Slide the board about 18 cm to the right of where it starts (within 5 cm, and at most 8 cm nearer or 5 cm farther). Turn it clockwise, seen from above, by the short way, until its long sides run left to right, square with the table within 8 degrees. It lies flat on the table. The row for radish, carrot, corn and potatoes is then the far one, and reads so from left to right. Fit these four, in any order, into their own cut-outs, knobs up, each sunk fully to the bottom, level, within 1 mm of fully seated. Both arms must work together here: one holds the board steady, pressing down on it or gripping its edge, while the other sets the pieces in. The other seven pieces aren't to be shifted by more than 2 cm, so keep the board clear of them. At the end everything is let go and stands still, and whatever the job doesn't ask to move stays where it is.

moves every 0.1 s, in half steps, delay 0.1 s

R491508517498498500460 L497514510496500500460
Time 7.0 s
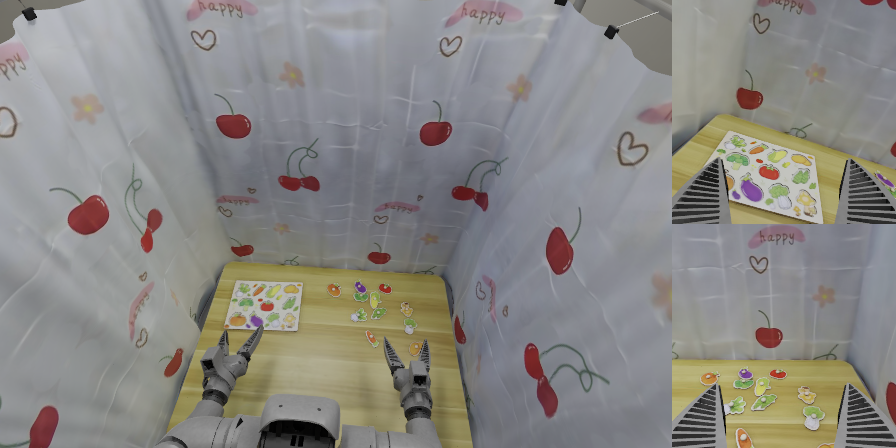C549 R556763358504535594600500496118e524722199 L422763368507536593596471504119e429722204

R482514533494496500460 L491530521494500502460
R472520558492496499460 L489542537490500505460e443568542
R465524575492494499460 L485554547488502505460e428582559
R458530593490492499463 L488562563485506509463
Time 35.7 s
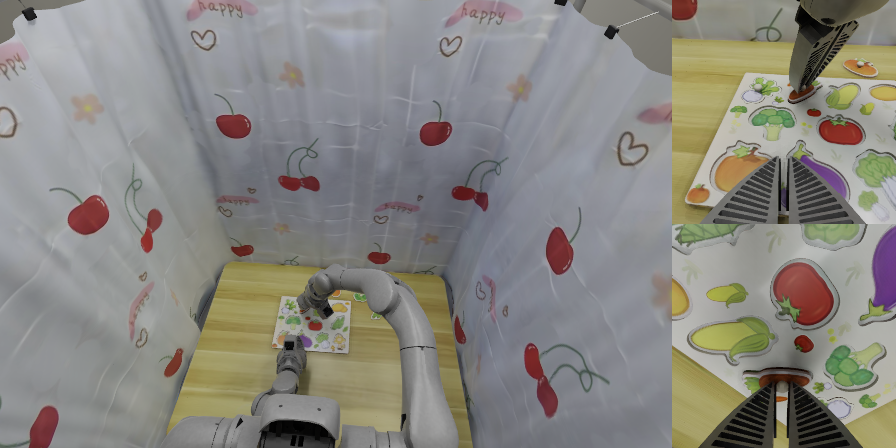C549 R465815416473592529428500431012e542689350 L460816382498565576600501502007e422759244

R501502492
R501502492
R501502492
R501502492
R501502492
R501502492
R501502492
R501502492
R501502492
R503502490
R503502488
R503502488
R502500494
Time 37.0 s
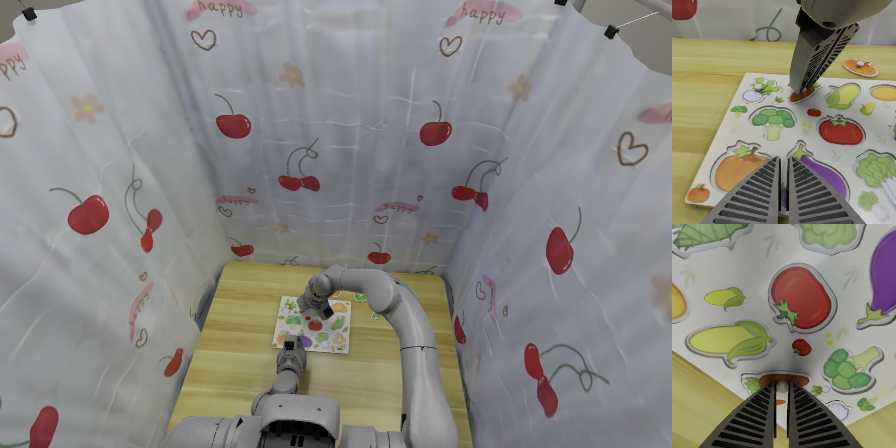C549 R466816415473592528428500431012e542688350 L460816382498565576600501502007e422759244

R500500494
R500500494
R500500494
R500500494
R500500494
R500500494
R500500494
R500500494
R500500494
R500500494
R500500494
R500500496
R500502498
hold
R498502500
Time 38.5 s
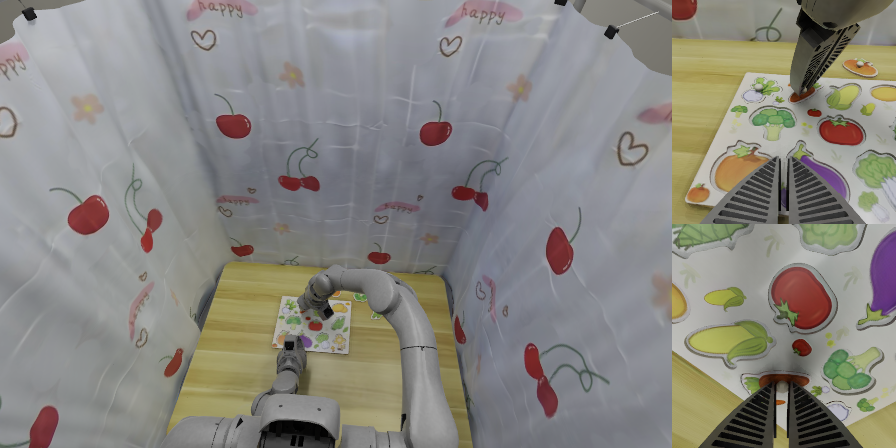C549 R466816415473592528428500431012e542688350 L460816382498565576600501502007e422759244

hold
hold
hold
hold
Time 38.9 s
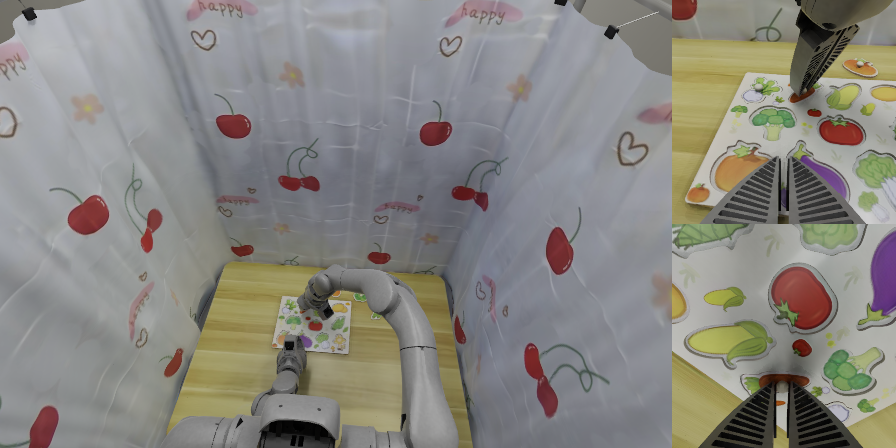C549 R466816415474592528428500431012e542689349 L460816382498565576600501502007e422759244

R500500498500500500517
R500500498500500500517
R500498500500500500514
R500496502500500500506
R506486500
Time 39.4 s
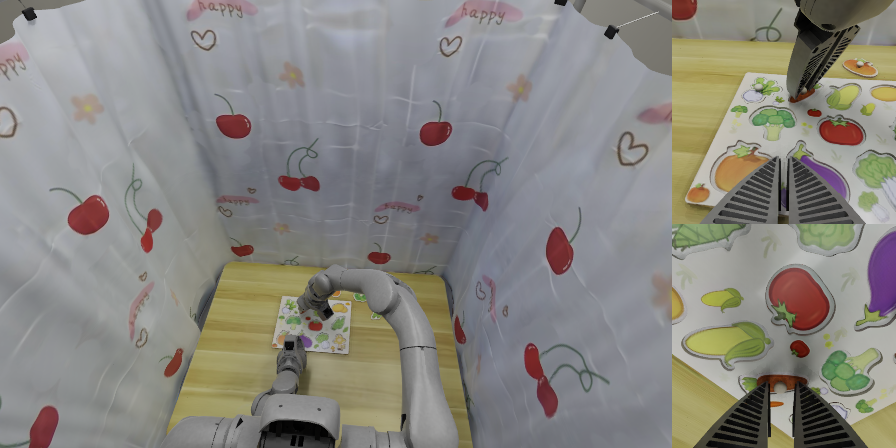C549 R465816414473592527428500431024e542688350 L460816382498565576600501502007e422759244

R514476499500502498500
R540472493498508496500
R560470492496514494500
R587474484491518491500
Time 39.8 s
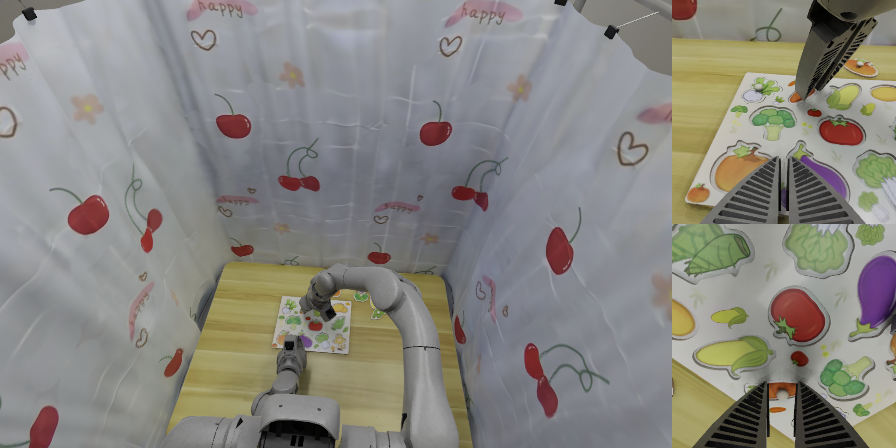C549 R471814411476594525425499433026e545685349 L460816382498565576600501502007e422759244

R605478479491522489500
R620484473489526489500e565474489
R626484469487526489500e569482487
R626486467485526489500
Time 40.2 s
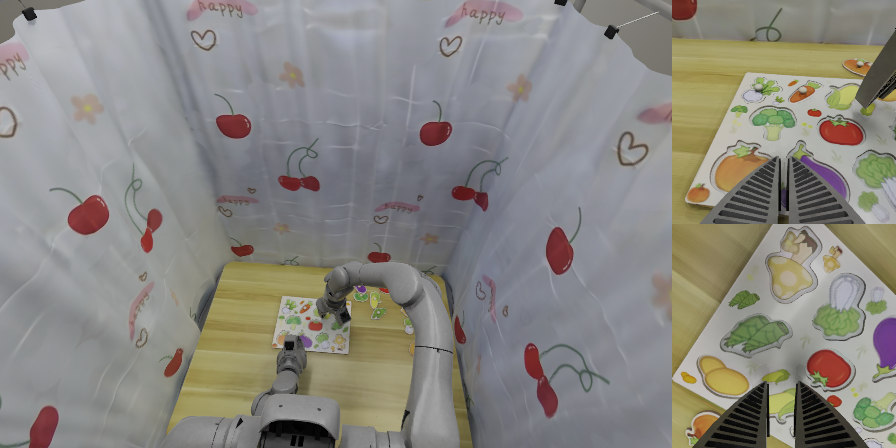C549 R492812404487597519416499446026e555679348 L460816382498565576600501502007e422759244

R626488467485526491500
R628490467485528491500
R628490467485528491500
R626490469483526493500e560502474
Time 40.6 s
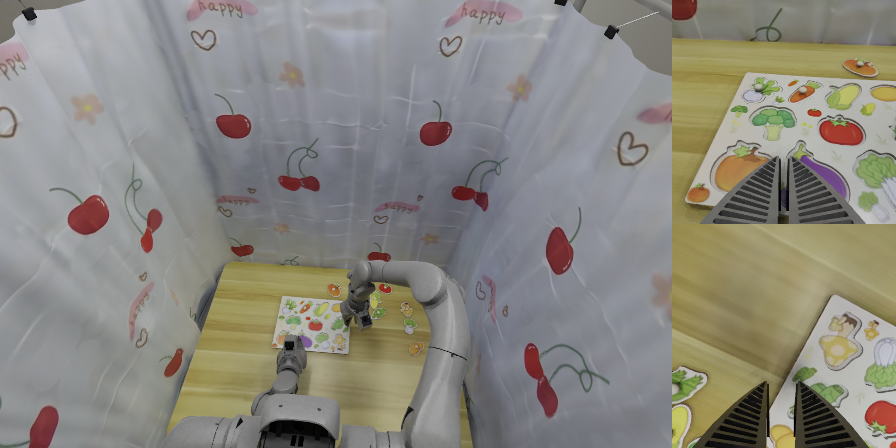C549 R517811394496600508407500463026e567676344 L460816382498565576600501502007e422759244

R626492467483526493500e560510472
R628498465484528495500
R630500461482528495500
R622500463482526497500
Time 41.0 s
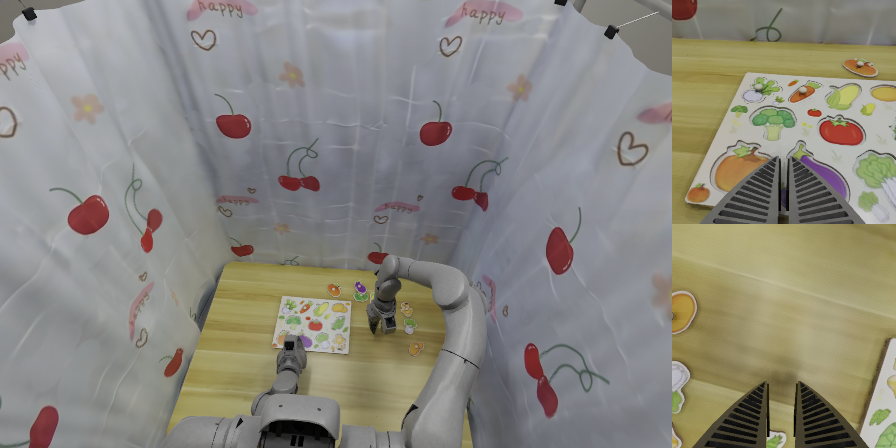C549 R543811386501600495402500481026e578677339 L460816382498565576600501502007e422759244

R616502466484526497500
R604504469486522497500
R590504472488520499500e523536484
R579508476490516499500e517538489
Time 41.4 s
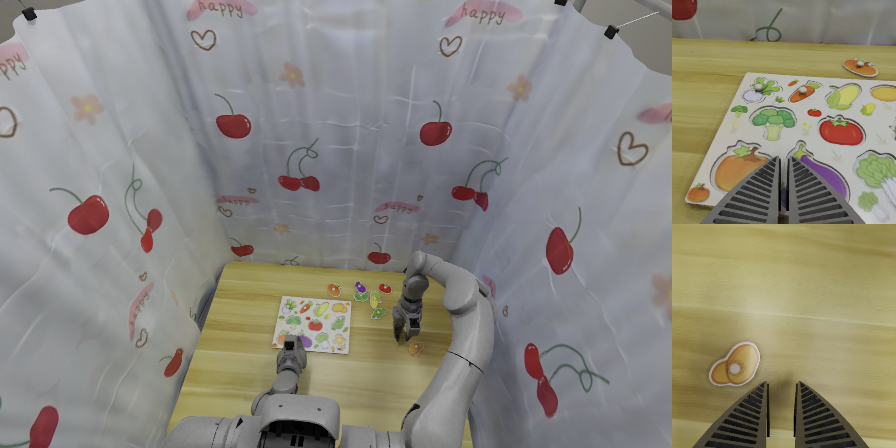C549 R565811379500599483400500498026e584681336 L460816382498565576600501502007e422759244

R569512479490512499500
R545516489494508498500
R528520496
R514512499
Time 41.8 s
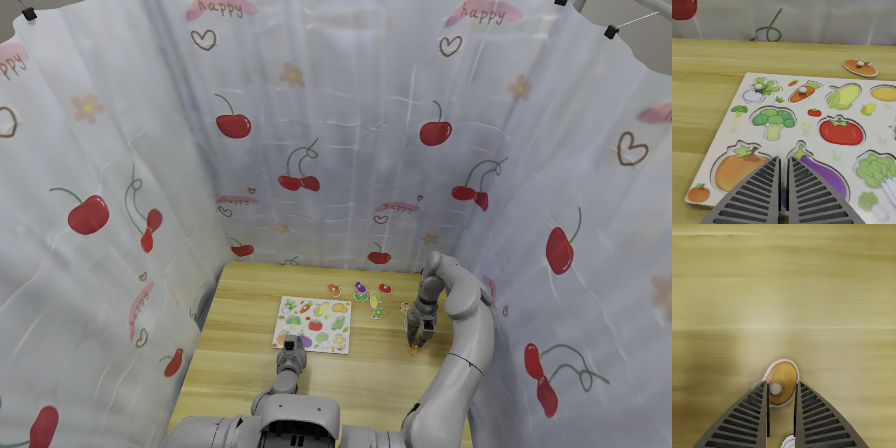C549 R575814375499597477400500506026e586687335 L460816382498565576600501502007e422759244

R508502501
R506500506
R507498508
R507498508
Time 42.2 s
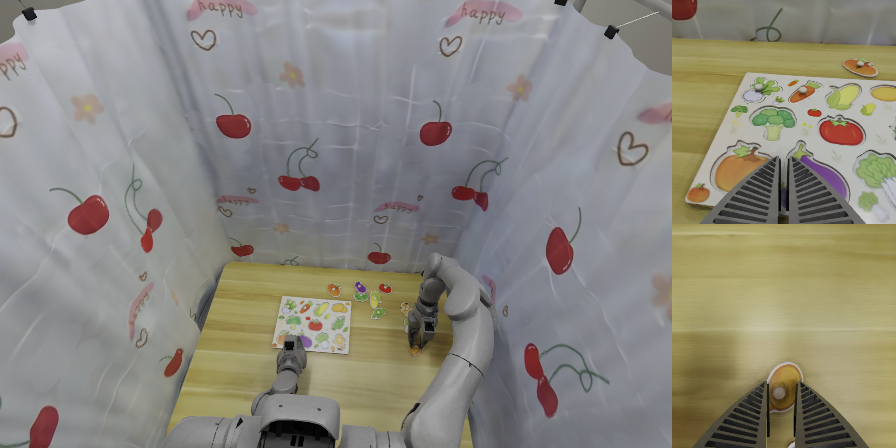C549 R576815374499597477400500506026e586688335 L460816382498565576600501502007e422759244

R507498508
R504498506
R504500506
R502500506
R502500504
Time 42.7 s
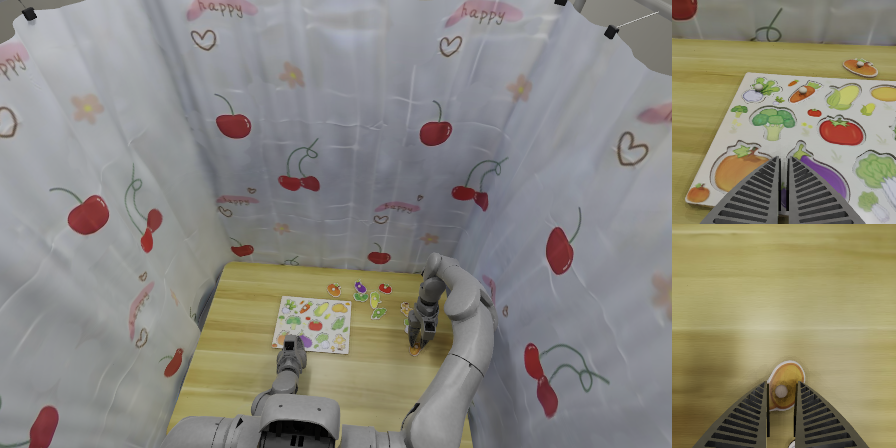C549 R577815374499597477400501506026e586688335 L460816382498565576600501502007e422759244

hold
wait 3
R500504498
R500508498
R502512496
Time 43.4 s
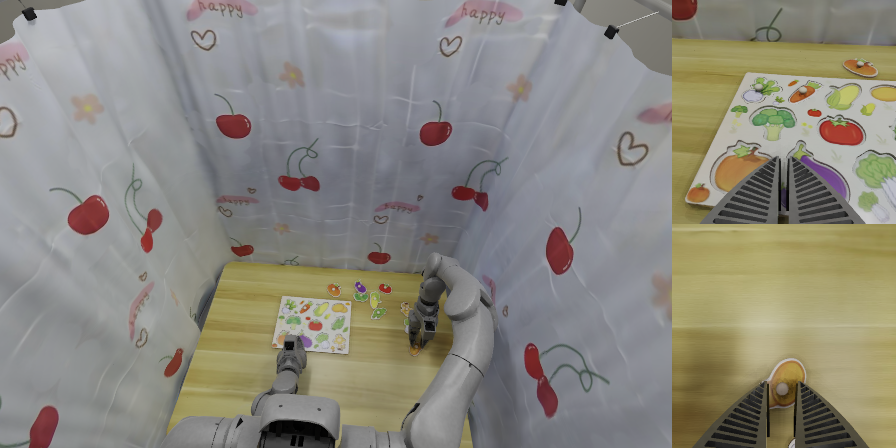C549 R577815375500597478400501506026e586688335 L460816382498565576600501502007e422759244

R500510496
R500510498
R500512500
R500510498e489498509
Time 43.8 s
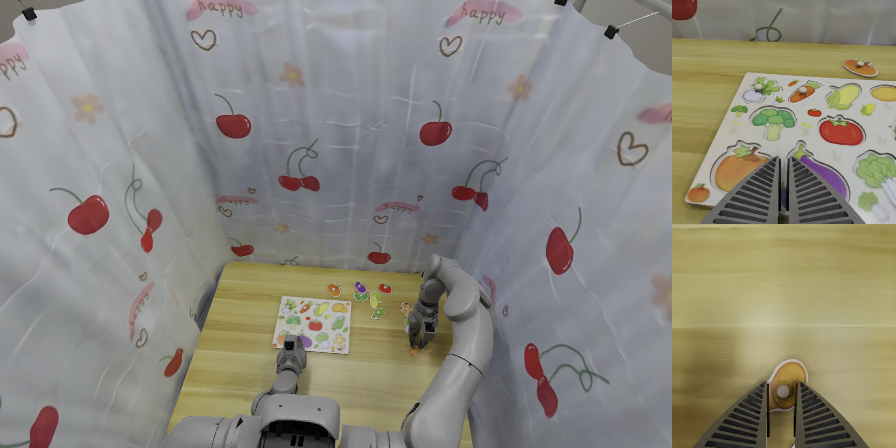C549 R577817375499597478400501506026e585689335 L460816382498565576600501502007e422759244

R498506498e490494507
hold
hold
hold
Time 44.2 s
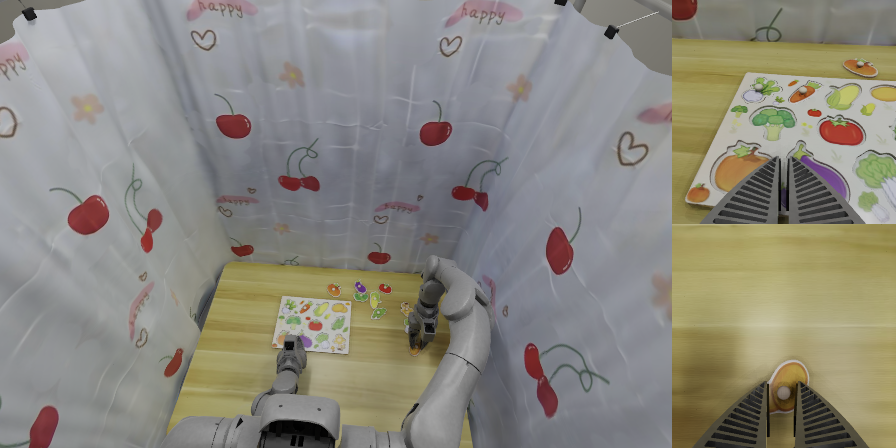C549 R577818374500597477400501506026e585689335 L460816382498565576600501502007e422759244

hold
R498500500500502502473
R498500500500502502473
R500500498500502500488
R502498498500500500489
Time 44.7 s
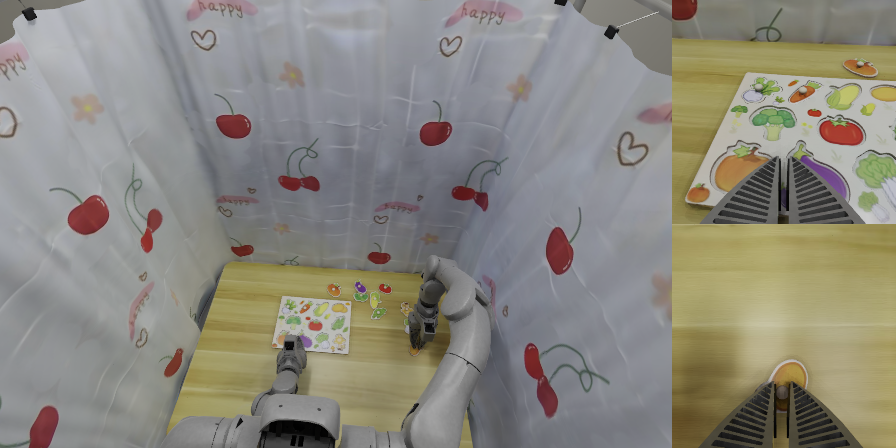C549 R577818375499597478400500506012e585689335 L460816382498565576600501502007e422759244

R500498498498500500489
R494484500498502500490 L500494500
R488472499498504500490 L500490500498500498494
R463470509500512500490 L500492494
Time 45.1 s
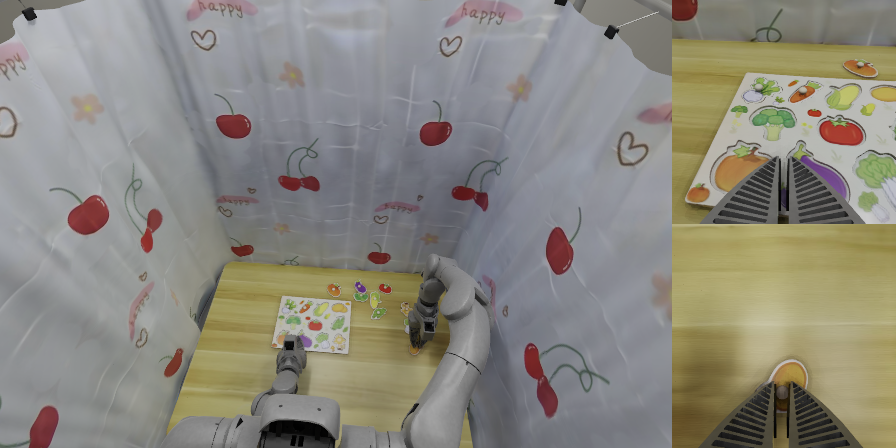C549 R576816375499597477400501507012e584688336 L460815382498565576600501502007e422759244

R441474516500518500490 L501496490
R453482519502514500490 L503500490
R453488521502514500490 L503500488
R439490522500518500490 L503498484
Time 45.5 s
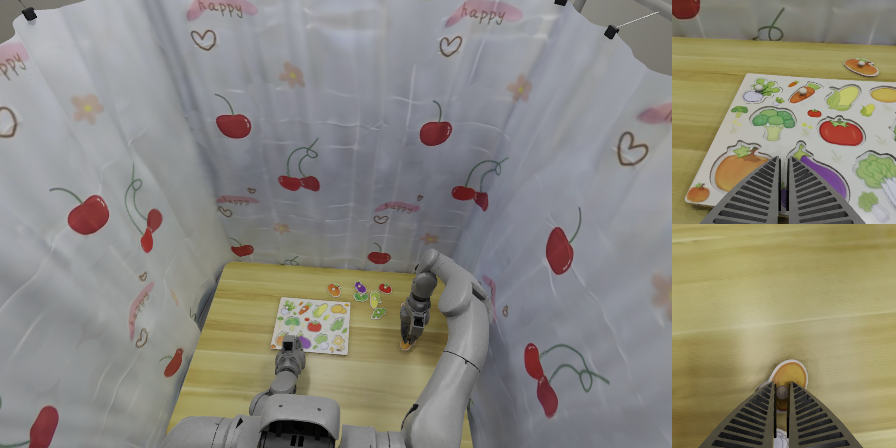C549 R567812378496597478402500518012e583684337 L459815381498566575600500502007e422758243

R436492525500518498490 L503498482
R438494526502520498490 L501498480
R436496525502520500490e488504507 L498498476
R437496522500520500490e490510507 L498500474
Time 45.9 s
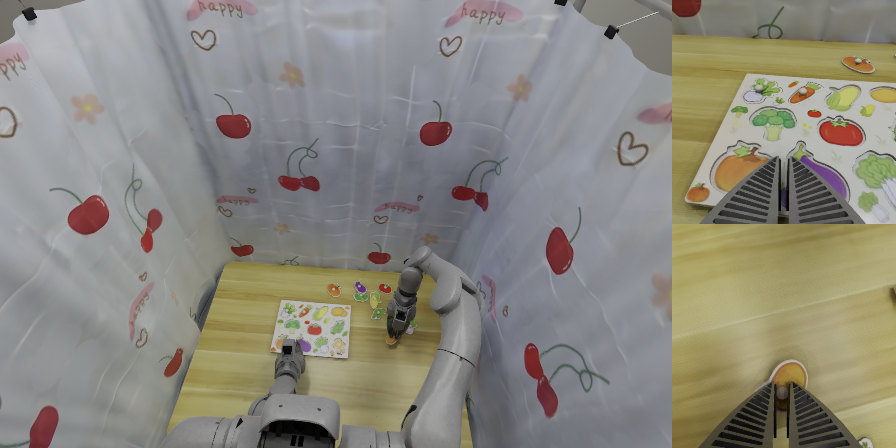C549 R553811383493598479405500532012e579682340 L459815377499566575600500502007e421756240

R435500519498522500490 L498500474
R431502519498520498490 L498500474
R431502519500520500490 L498498474
R431502517500520500490 L496498478
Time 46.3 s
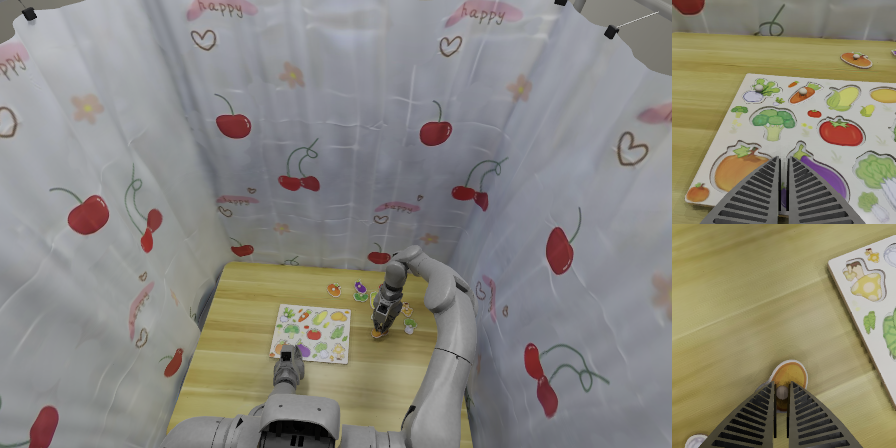C549 R540810388491598480411501546012e575683342 L459815372499566575600500502007e419754235

R431500519500520500490 L497500480500498502494
R431500521500520500490e481514509 L499500482
R433504517498520500490e479520510 L501500484
R433508515498522500490 L499500486
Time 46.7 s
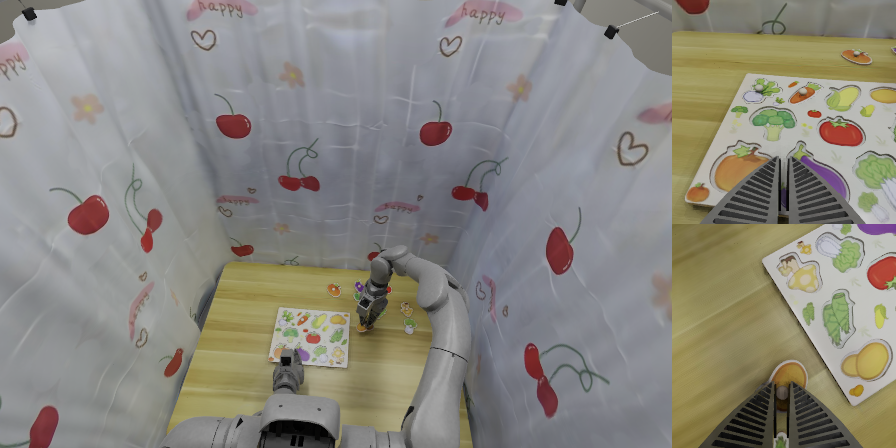C549 R526810393488598483419500559012e570684344 L459815368498566575600501503007e418752232

R433506519500520498490 L499500488
R435506517500520498490 L500500494
R441506514498518500490 L500502498
R451506513498514500490e478524506 L500502498
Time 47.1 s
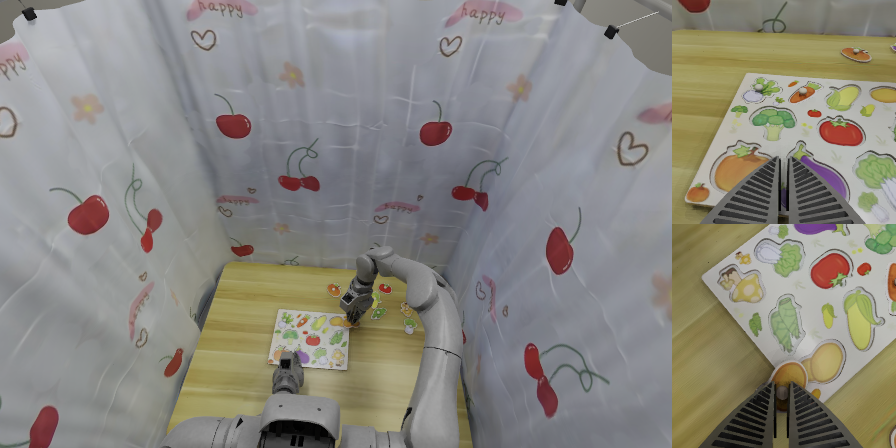C549 R514810397486598485429501570012e565686346 L458815367498566575600501503007e418751231

R459506511500512500490 L500504498
R478508502500508500490
R478506500498506500490
R474508504498506502490
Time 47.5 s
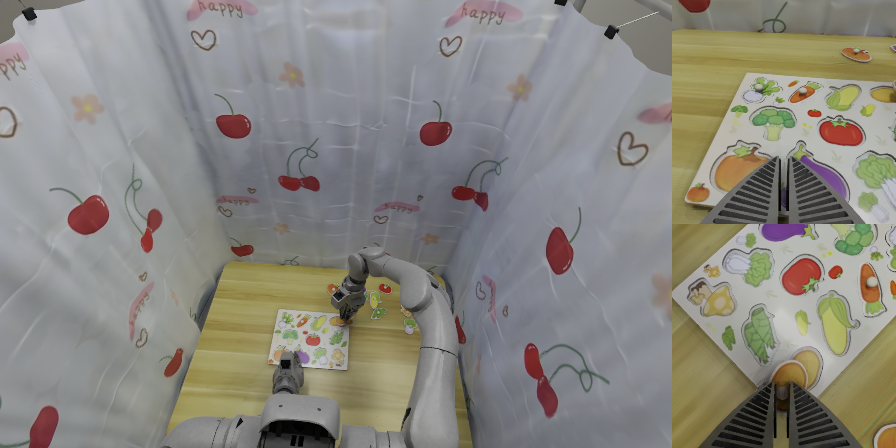C549 R507811399486598486434501575012e561689347 L458815367498566575600500503007e418751231

R476508504498506502490 L500504498502500500494
R482508499498506500490 L500504498
R484506499
R486504499500504500490
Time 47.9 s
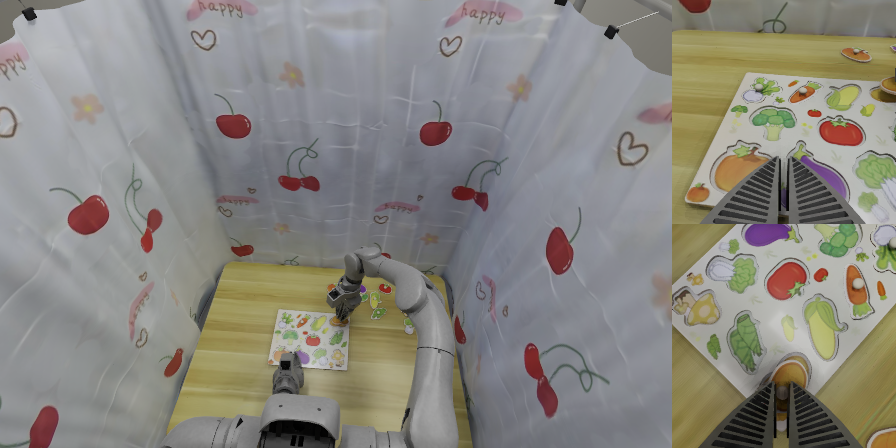C549 R504812400485598486437501577012e559691347 L458816367498565576600500503007e417751230

R486504499
R488506499
R492508501
R494508498
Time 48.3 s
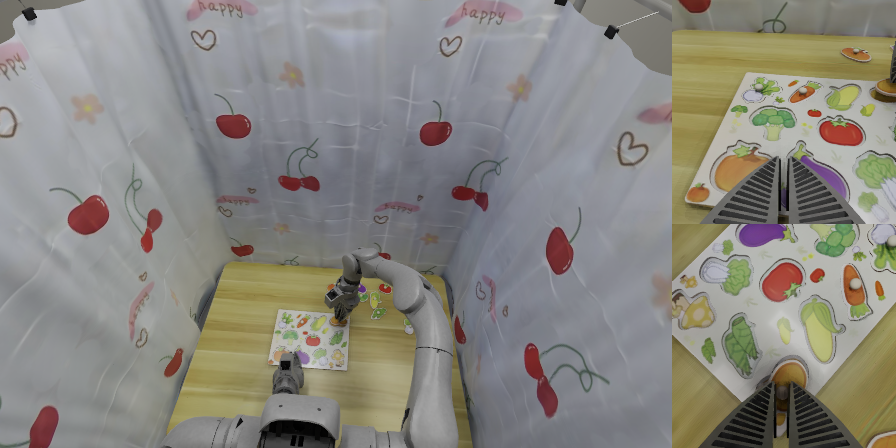C549 R503814400485598486438502578012e558692348 L458816367498565576600500503007e417750230

R494504498
R494502498
R494500498
R494500498
R494500498
R494500498
R496500500
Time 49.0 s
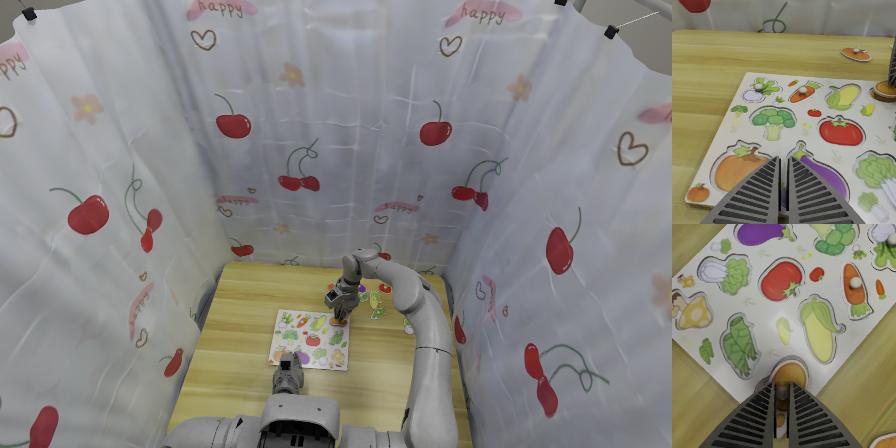C549 R503814400485598486438502578012e557693348 L458816367498565576600500503007e417750230

hold
hold
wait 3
R498504498498502502490
R498508496
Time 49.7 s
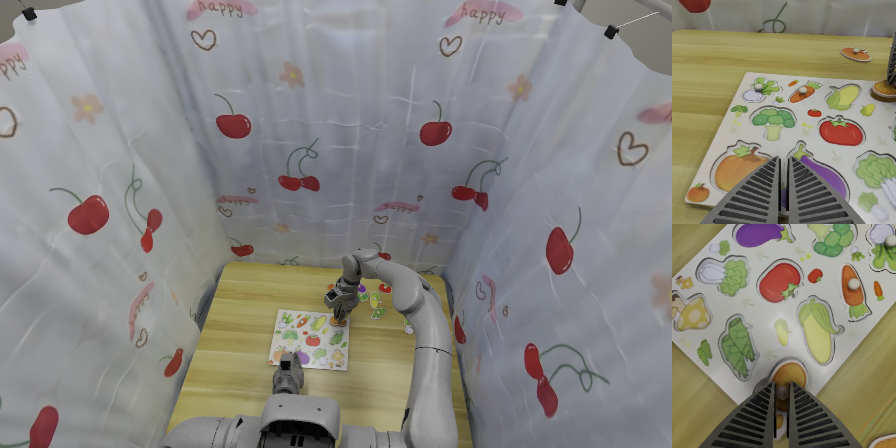C549 R502814401484598486438501579012e557693347 L458816367498565576600500503007e417750230

R502510496
R502508498
R502506500
R502506500
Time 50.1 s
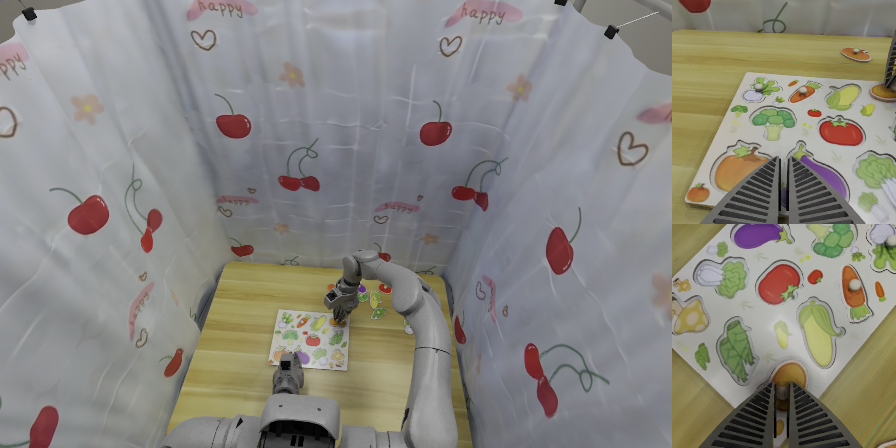C549 R501816400483598486439501579012e557694347 L458816367498565576600500503007e417750230

R502504502
hold
hold
hold
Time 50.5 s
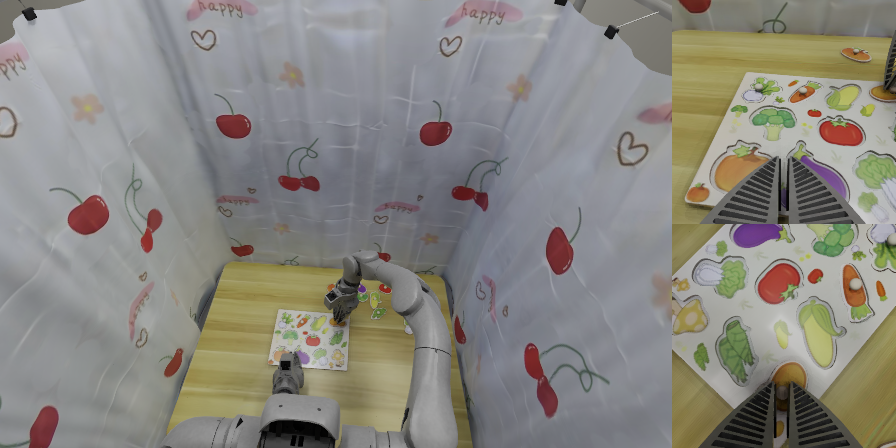C549 R502816400483598486439501579012e557695347 L458816367498565576600500503007e417750230

hold
R504500502
R506500502
R504500502
R504500502
R504502502
R504502502
R504500500
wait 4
R500500502
R500502502
hold
R498504498
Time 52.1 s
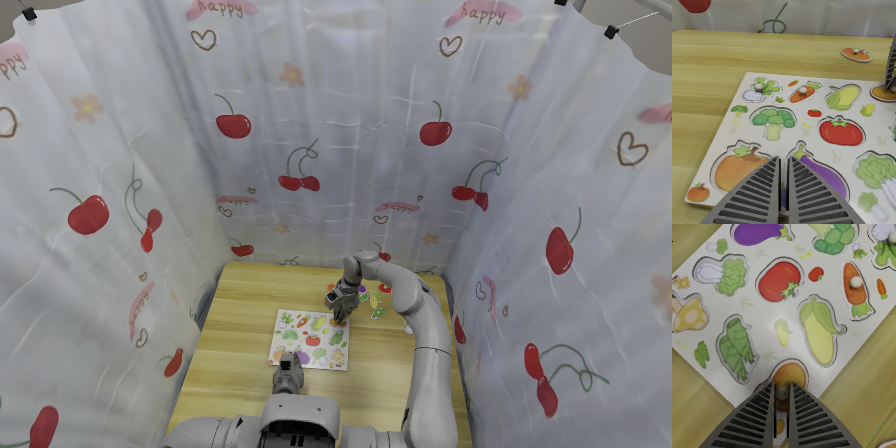C549 R502816400483598486439501579012e557695347 L458816367498565576600500503007e417750230

R498504498
R500504498
R500504498
R500504498
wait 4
R500500500500500502517
R500500500500500502517
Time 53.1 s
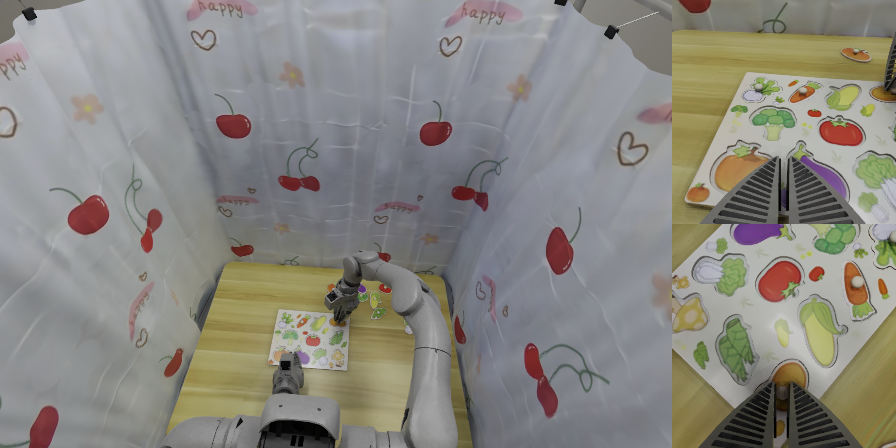C549 R502817400483598486439501579012e557695347 L458816367498565576600500503007e417750230

R500498498498500500514
hold
R500484500
R502472502502500500500
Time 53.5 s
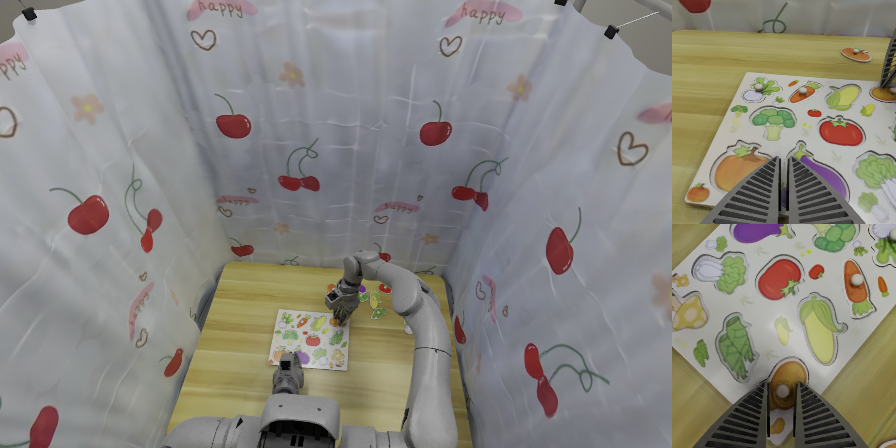C549 R502817400484598485439502579026e557695347 L458816367498565576600500503007e417750230

R523466520507504491500
R549466541515508483500
R572472561522510474500
R589478572524510468500
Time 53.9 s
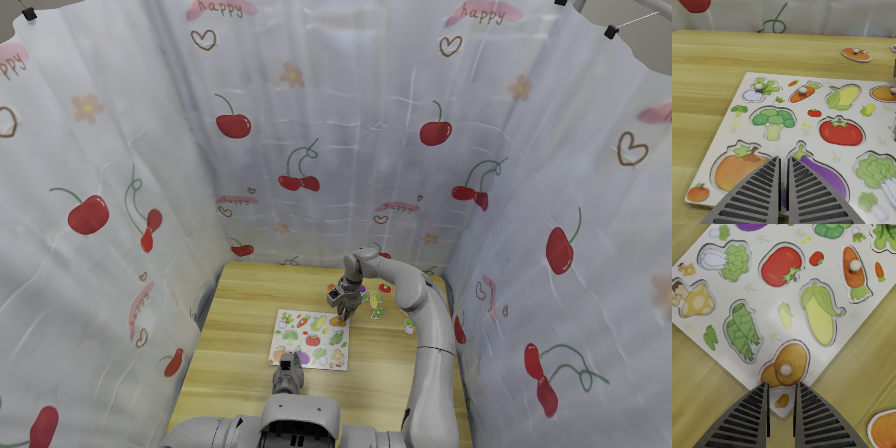C549 R509812404491599492441501581026e558688348 L458816367498565576600500503007e417750230

R596484575526512464500
R596488577528512464500
R585492568524510466500e480510503
R574496559520508471500e478526504
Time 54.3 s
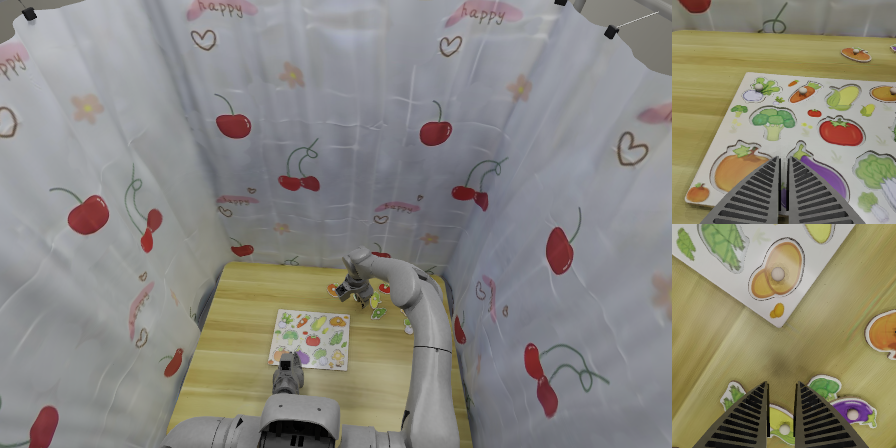C549 R529810418516598509448500585026e555682348 L458816367498565576600500503007e417750230

R563510540512510477500
R553514534511508479500
R532518522507504487500
R515522509504502494500
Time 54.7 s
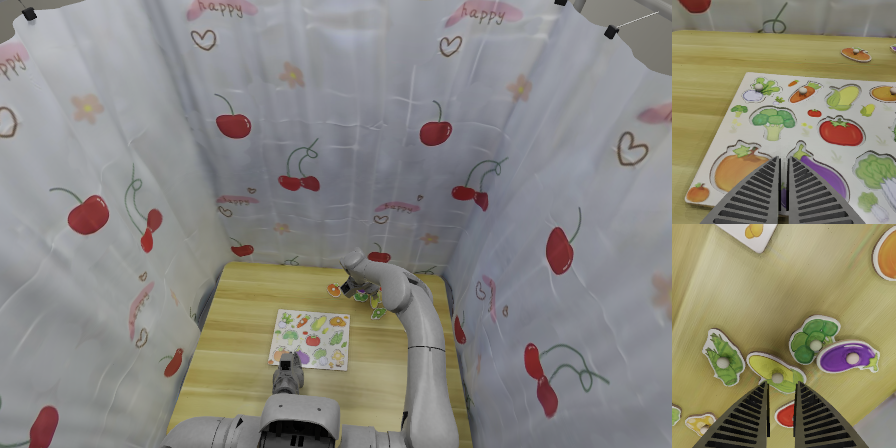C549 R540812427532593518452500588026e551687349 L458816367498565576600500503007e417750230

R506512506
R502504502
R502498504
R502498504
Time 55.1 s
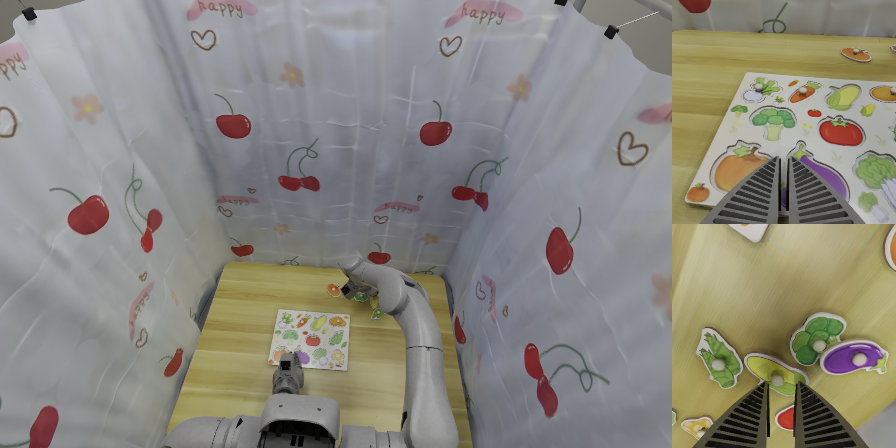C549 R541814427533592518452500588026e550690349 L458816367498565576600500503007e417750230

R502498504
hold
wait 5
R504504496
R503508492
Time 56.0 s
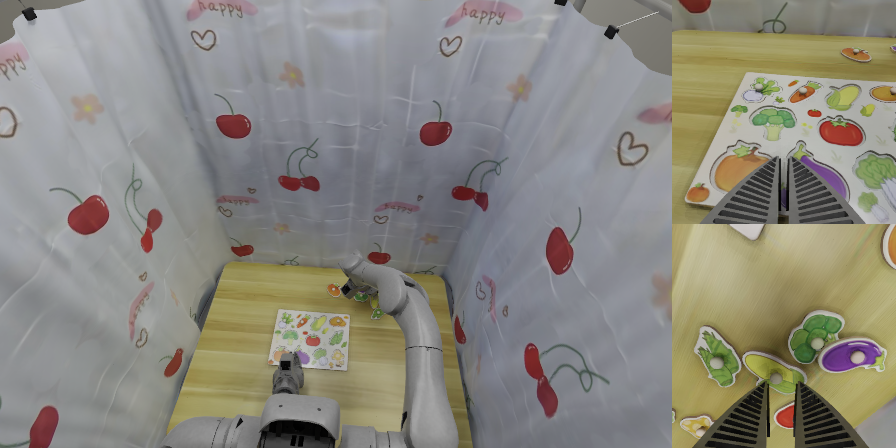C549 R542814428534592518453500588026e550690349 L458816367498565576600500503007e417750230

R503510492
R502506496
R502508498
R500510500
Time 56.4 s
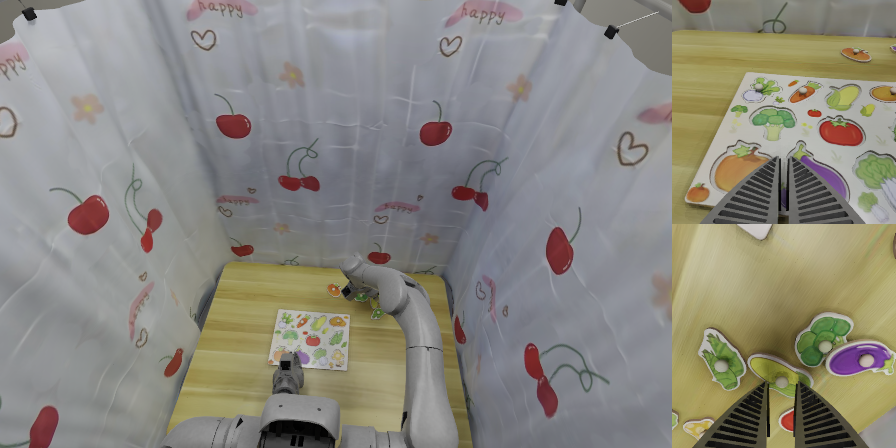C549 R542815426534592518453500588026e551690349 L458816367498565576600500503007e417750230

R500512500
R500506502
hold
hold
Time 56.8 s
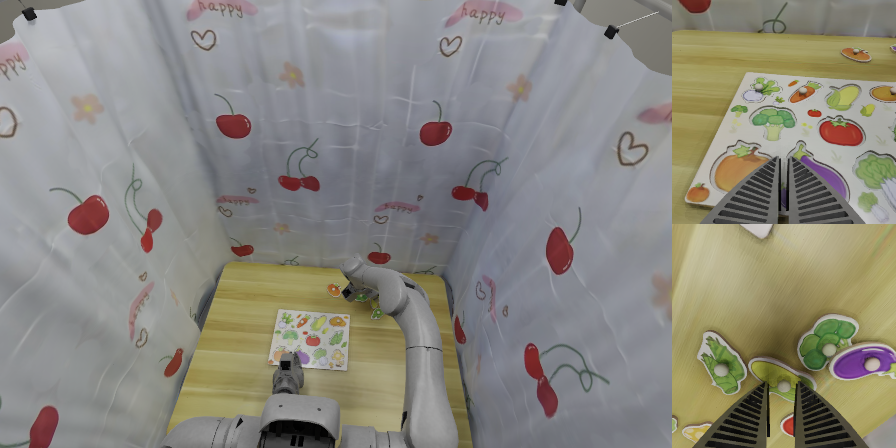C549 R543817426534592518453500588026e551691349 L458816367498565576600500503007e417750230

hold
hold
hold
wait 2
R500500500498500500474
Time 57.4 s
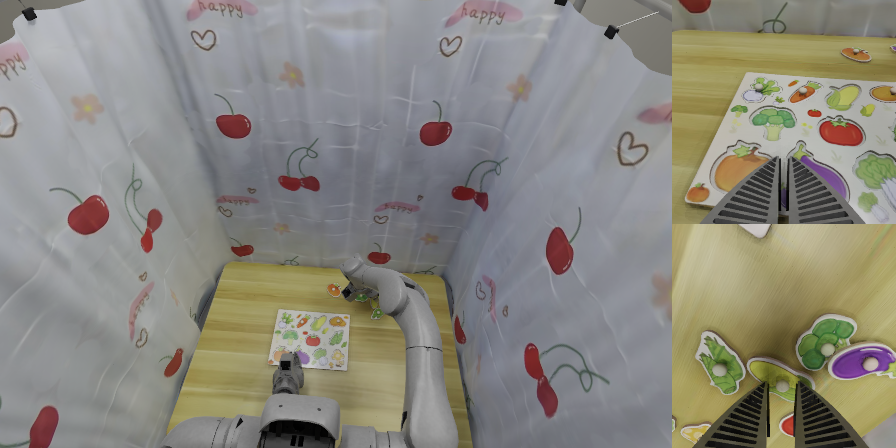C549 R543817426534592518453500588026e551691349 L458816367498565576600500503007e417750230

R500500500498500500474
R498502498500500500488
R498502496500500500489
R500500498500500500489
